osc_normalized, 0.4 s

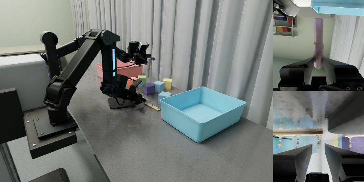R 467 -108 33, 88 -6 -47, 7 100 -1, 24. L 514 -86 242, -15 -99 0, 99 -15 -7, 22. Camera -80 -836 470, 52 76 -39, 82 -57 -1

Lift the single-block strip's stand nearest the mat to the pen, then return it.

[0.060, -0.004, -0.041, 0.000, 0.000, 0.000, 0.46, 0.001, 0.003, 0.002, 0.000, 0.000, 0.000, 1.00]
